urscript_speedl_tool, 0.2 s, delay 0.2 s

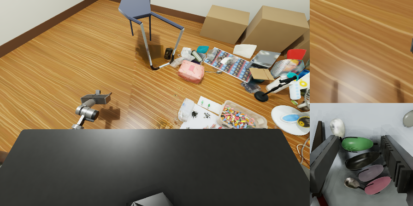R 435 809 101, 1 100 1, 80 -1 60, 36. L -395 718 455, -1 65 76, 100 1 0, 92. Base. Camera 833, 1 89 46, 100 -1 0

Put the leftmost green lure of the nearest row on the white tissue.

speedl(in_tool([-0.001, 0.000, 0.016, 0.00, 0.00, 0.00]), a=5) # right
rq_move(155) # right
speedl(in_tool([0.000, 0.000, 0.000, 0.00, 0.00, 0.00]), a=5) # left
rq_move(0) # left
set_base([0.000, 0.000, 0.00])
